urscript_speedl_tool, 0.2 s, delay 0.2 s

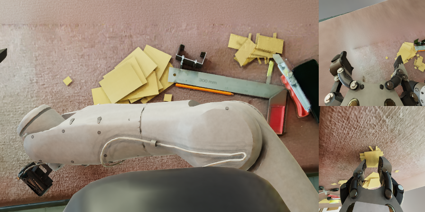R -212 902 103, -9 99 7, -74 -12 67, 35. L -350 666 263, 19 55 81, 97 2 -24, 121. Camera 928, 0 98 21, 100 0 0

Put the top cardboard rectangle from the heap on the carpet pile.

speedl(in_tool([-0.042, -0.018, -0.181, 0.03, 0.01, 0.00]), a=5) # right
rq_move(150) # right
speedl(in_tool([0.000, 0.000, 0.000, 0.00, 0.00, 0.00]), a=5) # left
rq_move(0) # left
